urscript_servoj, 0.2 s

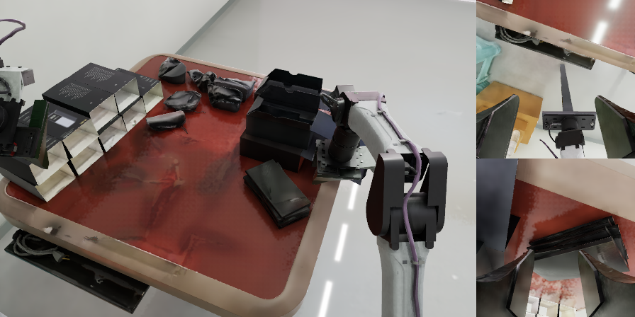R joints 7 131 120 -70 0 99, 483 -219 93, 16 2 -99, -99 4 -16, 50. L joints 12 85 110 -87 5 11, 274 356 311, 47 0 -88, -1 -100 0, 87. Camera -153 -63 772, 70 5 -71, 7 -100 0
servoj([0.1148, 2.2871, 2.0941, -1.2155, -0.0038, 1.7270]) # right
rq_move(108) # right
servoj([0.2050, 1.4896, 1.9206, -1.5215, 0.0943, 0.1868]) # left
rq_move(0) # left

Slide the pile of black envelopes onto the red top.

servoj([0.1336, 2.3398, 2.1127, -1.2013, -0.0169, 1.8111]) # right
rq_move(112) # right
